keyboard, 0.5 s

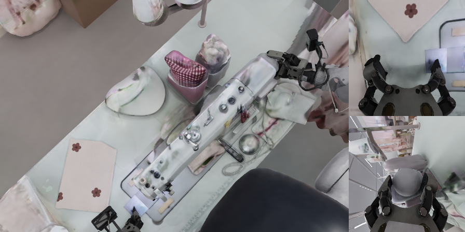R 295 1069 458, -84 32 44, 26 95 -17, 78. L -178 1222 -29, -45 80 40, 74 9 67, 121. Camera 1231, 0 97 25, 100 0 0

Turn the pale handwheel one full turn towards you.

R> w1 l1 z22
